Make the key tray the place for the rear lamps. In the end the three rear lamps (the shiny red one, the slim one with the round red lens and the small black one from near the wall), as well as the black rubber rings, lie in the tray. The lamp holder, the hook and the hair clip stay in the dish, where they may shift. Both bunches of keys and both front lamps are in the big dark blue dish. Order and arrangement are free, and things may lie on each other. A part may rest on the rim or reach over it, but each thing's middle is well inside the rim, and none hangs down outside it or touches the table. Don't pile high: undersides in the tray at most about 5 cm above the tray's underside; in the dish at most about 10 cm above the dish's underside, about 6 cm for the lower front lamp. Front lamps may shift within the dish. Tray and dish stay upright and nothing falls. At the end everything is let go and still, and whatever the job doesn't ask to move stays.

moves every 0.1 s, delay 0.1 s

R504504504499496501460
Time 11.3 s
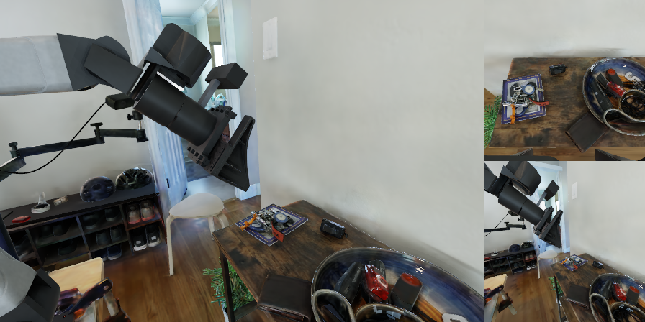C519 R497543348567566534545500411074

R508507508497492501460
R515514515495486503470
R521521520492481504492
R523525522491477505509
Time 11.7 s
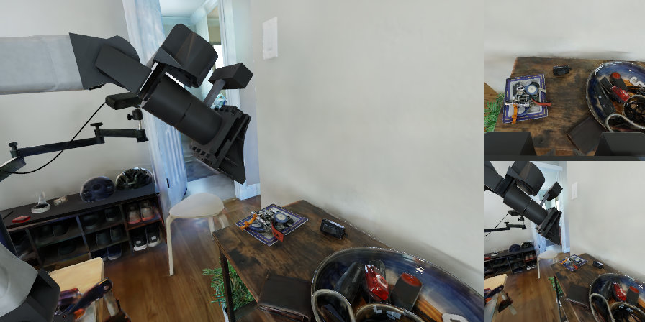C519 R499544351564567538552499414027

R522526523491476505500
R521524522491475504500
R519524522490474505500
R516527521490474506500
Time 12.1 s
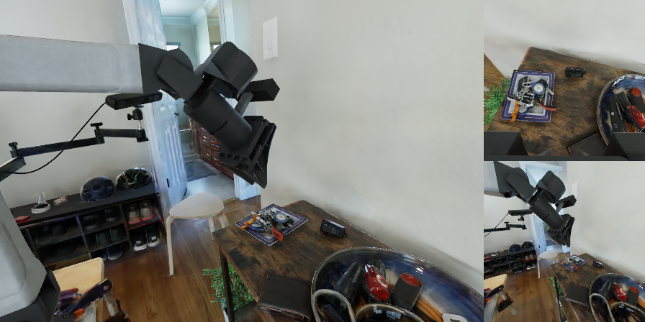C519 R508550358553572545569495428029

R514529521489473507500
R512532519489473508500
R512532519489473508500
R510533519488473509500
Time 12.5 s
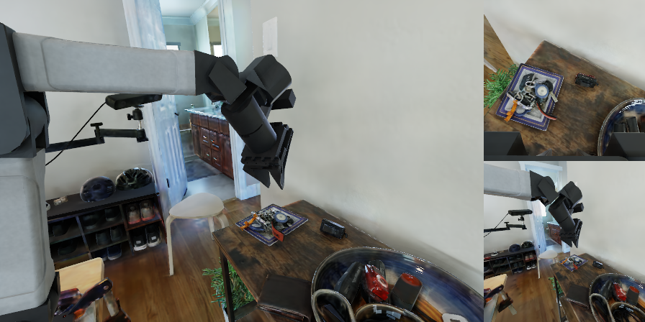C519 R517555365540577550584491446029

R508533520488473509500
R506536521488473510500
R504539521488473510500
R500543518489477510500
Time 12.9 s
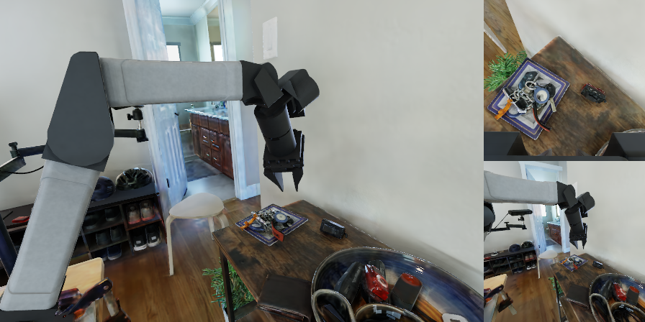C519 R525562372526583550594489469029

R494544513491482510500
R490541508492486510500
R491534507494489508500
R494528507495491506500
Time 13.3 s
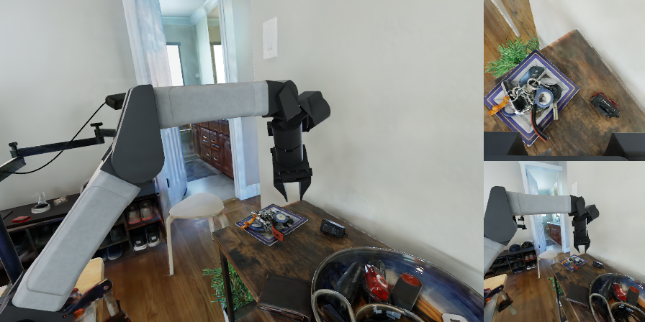C519 R527571377514587547599492485029

R493525506496493506500
R492524505497495505500
R491524504497496505500
R491525504498497505500
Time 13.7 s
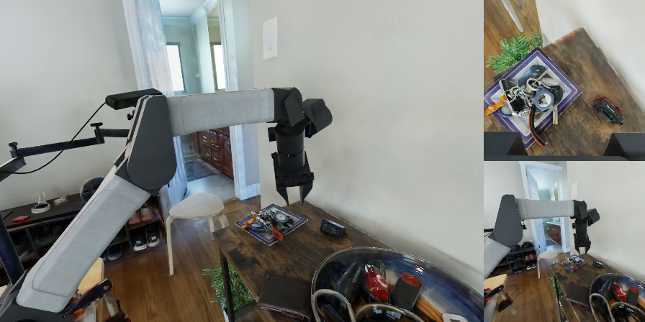C519 R528574378511588546599493490029

R492526504498498505500
R493526505498498505500
R494522504498498504500
R494520504498498504500
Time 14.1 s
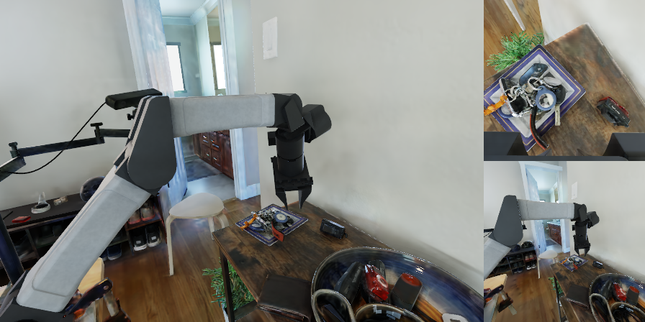C519 R527577379510588546599494490029

R493520503498498504500
R492520502498498505500
R492520501498498505500
R492519501498498505500
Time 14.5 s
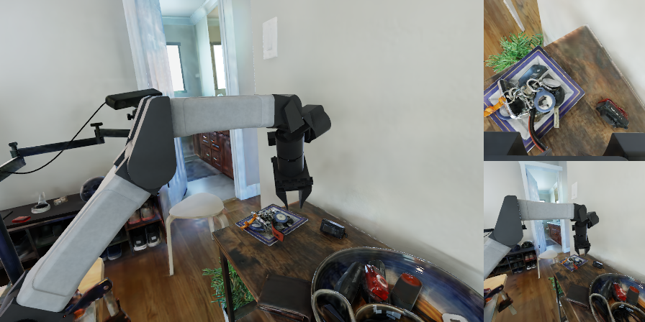C519 R528577379511588546599493491029

R493518501498499505500
R495514501499499504500
R497508501
hold
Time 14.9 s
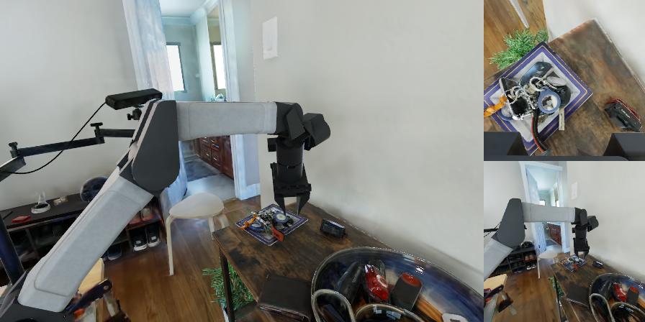C519 R526582379506589545600497492029

R500498500
R500497499
R500497499
R500498499
R500498499
R500498499
R500498499
R500498499
R500498499
R500498499
R500498499
R500498499
R500498499
R500498499
R500498499
R501498500
R501506504
R501514508
R502522511
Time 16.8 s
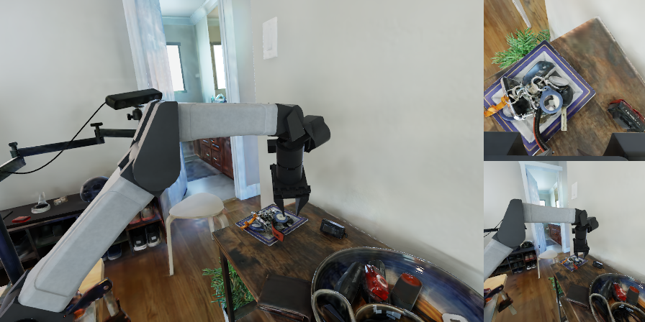C519 R525583379505589545600498492029

R502525515
R503520515
R505521514
R505524512
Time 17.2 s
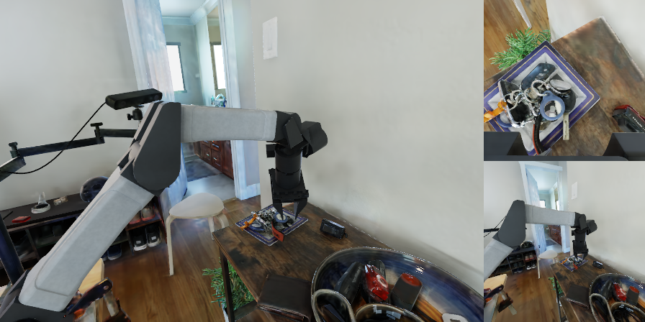C519 R525586382505589545600498493029

R504526509
R503525508
R502523508
R502521508
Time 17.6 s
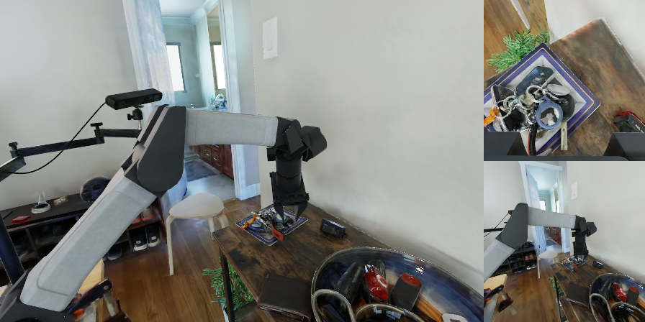C519 R526589384506589546600497493029

R502521508
R502521508
R502521506
R501519505
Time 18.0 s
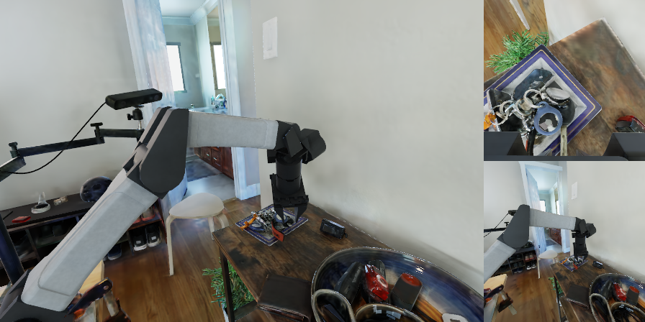C519 R526591385506588547600497493029

R501517503
R501515503
R501515503
R500515503
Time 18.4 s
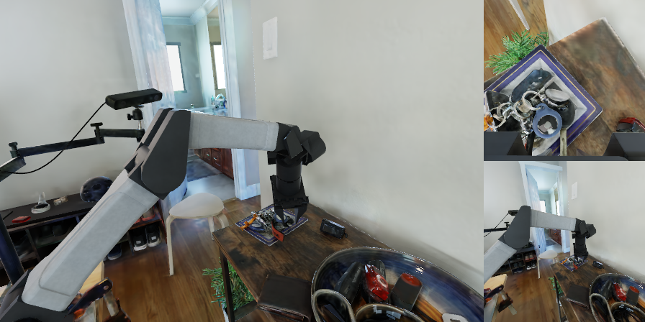C519 R526592386506588547600497493029

R500513502
R500508501
R501503500
R502499499
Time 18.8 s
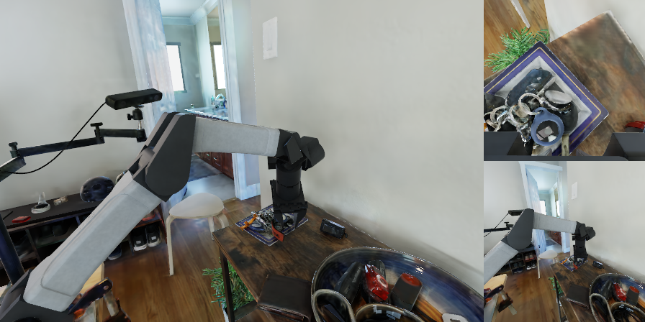C519 R526596387505589545600498492029

R502499499
hold
hold
R500499499500500500471
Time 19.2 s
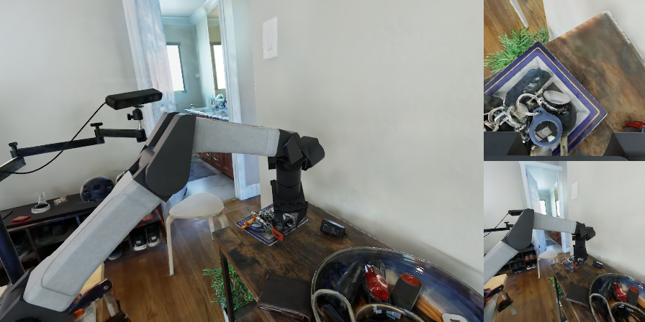C519 R526596387506589545600497492029

R500499499500500500471
R500499499500500500484
R501499499500500499494
R501499499500500499494
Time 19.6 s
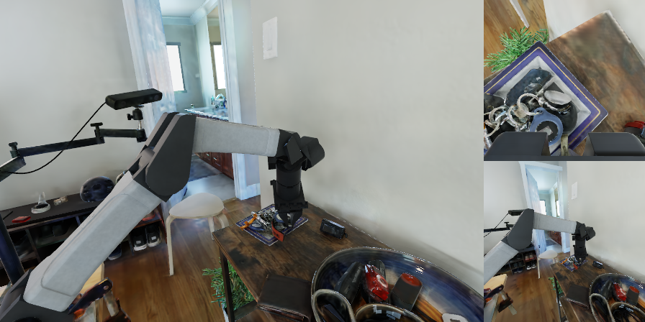C519 R526596387506589545600498492007

R501499499500500499494
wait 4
R502486501501500498494
R504473502502500496494
R507454503504500493494
R510436504505500491494
R515423495507503489494
R518417485509506488494
R515433471507509491494
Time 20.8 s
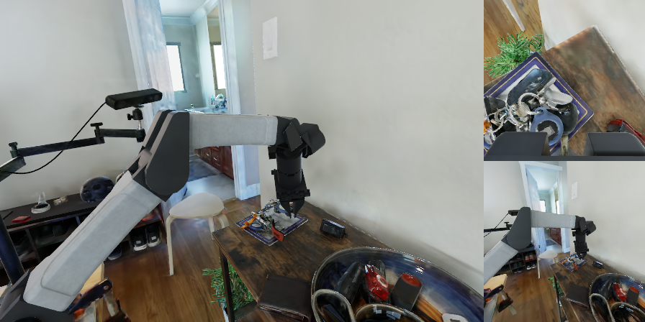C519 R529587387511588547599493491007

R516447459506513493494
R516460454505514494494
R510472469503510496494
R512475473504509495494
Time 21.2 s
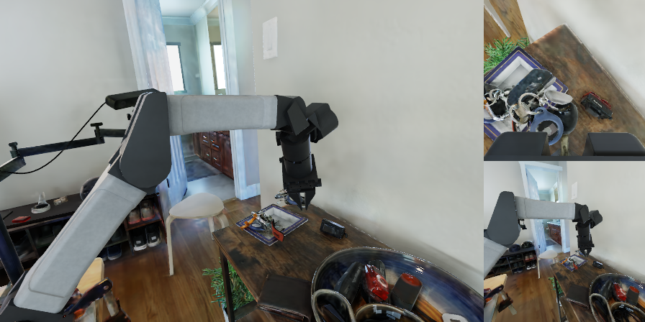C519 R533577374520586547597489479007

R514474472504510494494
R513473467505511493494
R512469475505509493494
R517466470505511491494
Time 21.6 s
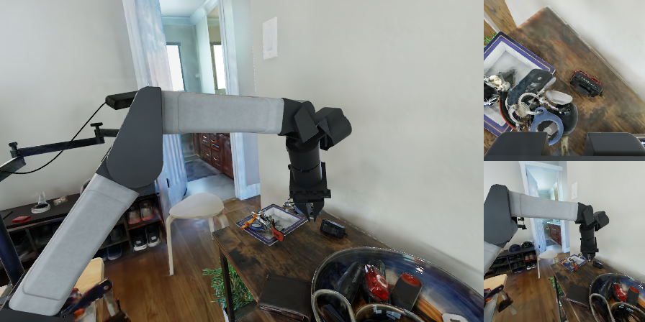C519 R535578365523587544595491469007

R519465469505511491494
R518468464504512491494
R514470474504509492494
R514471471504510492494
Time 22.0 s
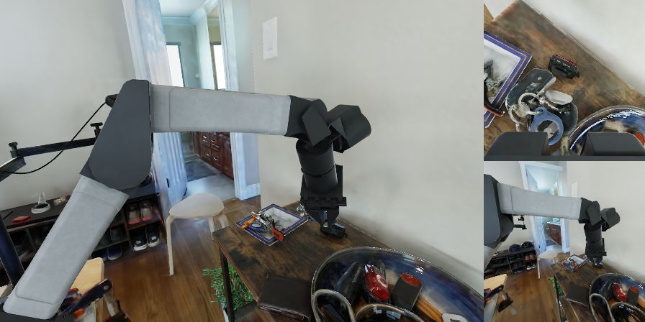C519 R540576354530586542590489458007

R515470469504511492494
R516470463504512492494
R513469474503509492494
R514469470503510492494
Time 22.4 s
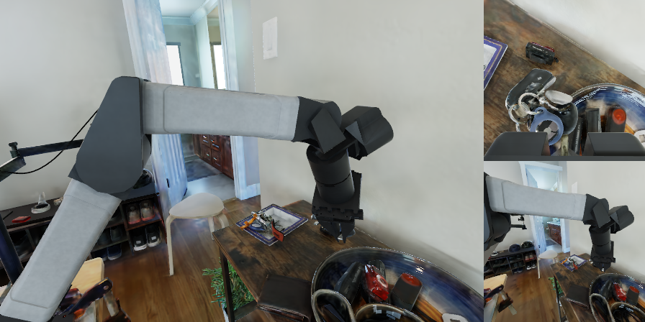C519 R544576343535585538585489448007

R515469468503511492494
R516468463503512492494
R514468474503509492494
R517468469503510491494
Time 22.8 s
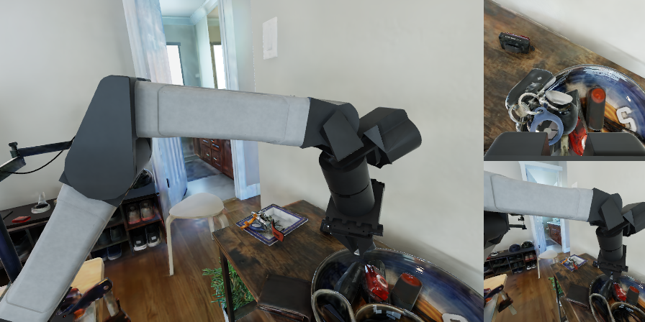C519 R546576334539585535579489440007

R519467468503510491494
R521467463503512491494
R518471472502509491494
R516479469502510494494
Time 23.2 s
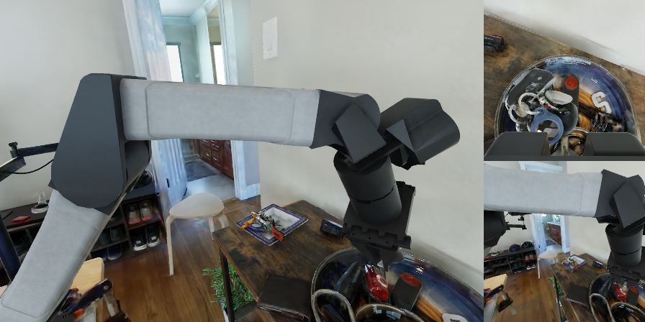C519 R551572321547583530570486430007

R515486467502510496494
R518485462502512496494
R513487473502509496494
R511493469501510498494
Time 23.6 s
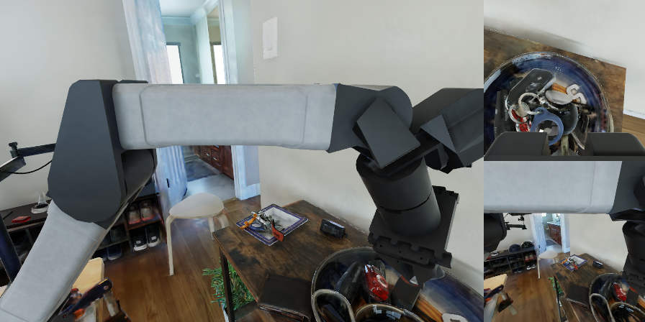C519 R556570311552581525562485423007

R511498468502510499494
R514501466502511499494
R511512471502510501494
R507520475502508503494
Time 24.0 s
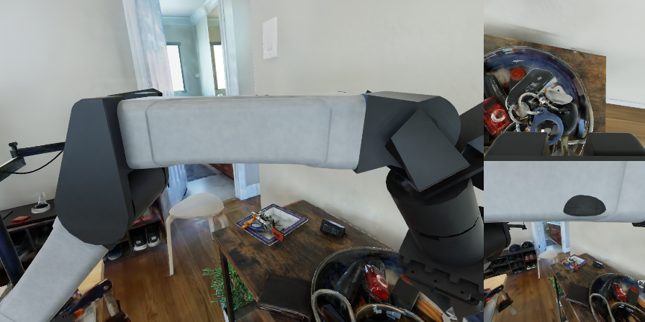C519 R560572300554581520553485417007

R505515486501505502494
R505514494501502502494
R505510499501501501494
R505508500
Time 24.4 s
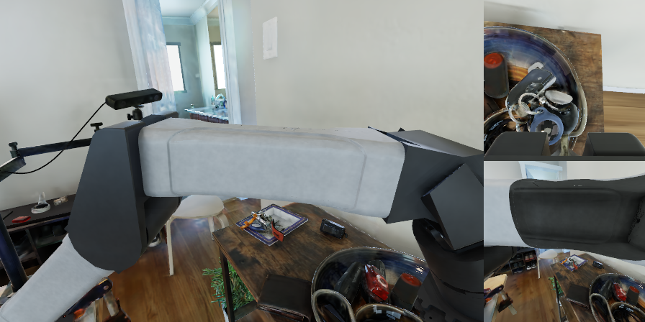C519 R560581294550585517549488413007

R505507500501501499494
R506502500
R506503500501500498494
R506504500
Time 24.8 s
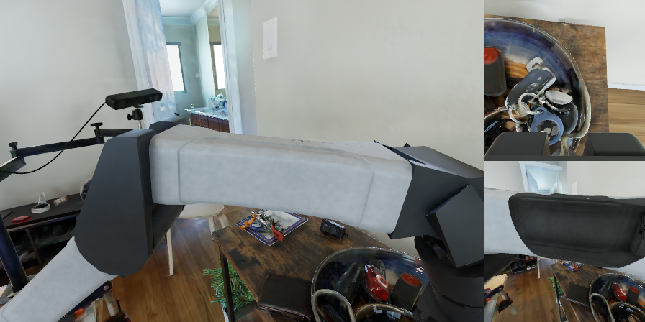C519 R559585294548586517548490413007

R505506500501500499494
R505507501
R505507501502500500494
R506506500
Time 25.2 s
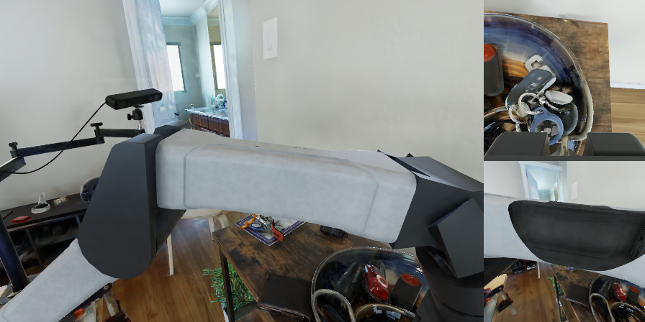C519 R559588294547587517549491413007

R506503500
R506499501
R506499502
R506498502
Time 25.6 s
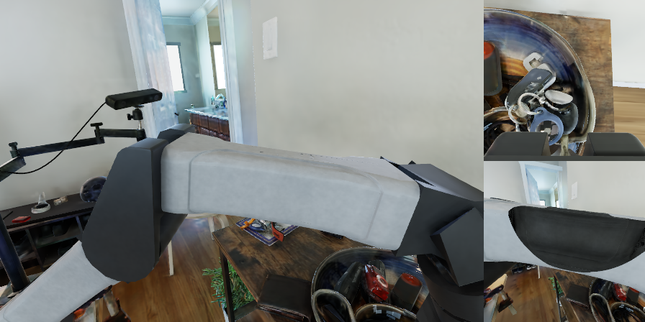C519 R559590294546587517549491413007

R506499501
R505499501
R504498501
R503498501
